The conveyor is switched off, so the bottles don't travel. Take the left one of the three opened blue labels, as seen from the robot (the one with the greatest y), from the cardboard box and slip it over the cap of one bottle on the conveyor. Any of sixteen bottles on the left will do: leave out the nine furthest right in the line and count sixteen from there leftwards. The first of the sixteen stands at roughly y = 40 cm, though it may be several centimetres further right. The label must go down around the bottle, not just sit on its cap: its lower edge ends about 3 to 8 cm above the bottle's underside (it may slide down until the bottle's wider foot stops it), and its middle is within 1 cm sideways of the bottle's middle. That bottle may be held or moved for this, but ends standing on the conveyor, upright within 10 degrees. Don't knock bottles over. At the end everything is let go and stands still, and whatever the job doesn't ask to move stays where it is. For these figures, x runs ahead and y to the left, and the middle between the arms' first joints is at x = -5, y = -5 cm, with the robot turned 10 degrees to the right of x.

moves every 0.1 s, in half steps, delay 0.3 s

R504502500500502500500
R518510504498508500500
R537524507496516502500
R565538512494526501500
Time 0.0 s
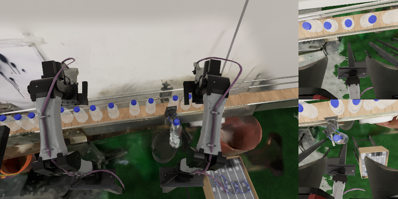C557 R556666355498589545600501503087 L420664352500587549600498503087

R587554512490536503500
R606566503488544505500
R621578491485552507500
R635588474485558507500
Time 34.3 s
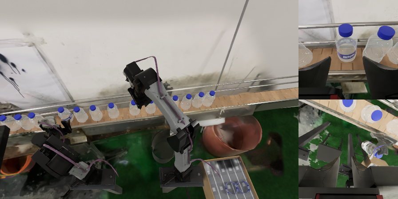C557 R493678356484595525586501551027 L379714354486513598599501514073

done
